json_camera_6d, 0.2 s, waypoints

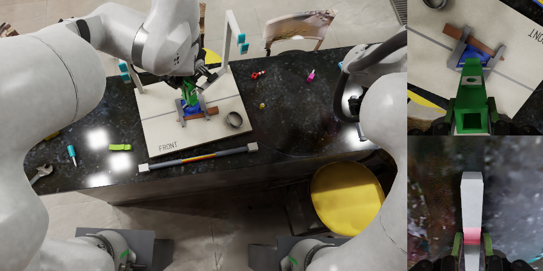R 525 -61 964, 3 56 83, 100 -6 1, 23. L -48 -155 819, 2 33 95, -70 68 -22, 33. Camera 917, -1 -32 -95
{"right": {"position": [0.525, -0.061, 0.964], "rotation": [-0.049, -0.828, 0.558, 0.998, -0.055, 0.007], "gripper": 0.023}, "left": {"position": [-0.048, -0.155, 0.819], "rotation": [0.711, 0.659, -0.243, -0.702, 0.678, -0.218], "gripper": 0.033}}

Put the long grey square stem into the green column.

{"right": {"position": [0.525, -0.061, 0.963], "rotation": [-0.050, -0.829, 0.557, 0.998, -0.055, 0.007], "gripper": 0.000}, "left": {"position": [-0.048, -0.154, 0.822], "rotation": [0.716, 0.655, -0.240, -0.698, 0.682, -0.220], "gripper": 0.000}}
